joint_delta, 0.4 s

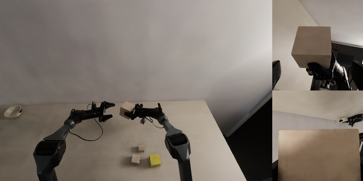R joints 15 133 -101 87 52 85, 518 -6 177, 34 88 -33, -87 43 24, 79. L joints -4 119 -84 -86 58 21, 489 109 222, 42 -84 -33, 21 -27 94, 100. Camera -42 -63 950, 70 0 -71, -1 -100 -1

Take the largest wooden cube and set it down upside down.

R500488505525506507458 L495507489488515509500
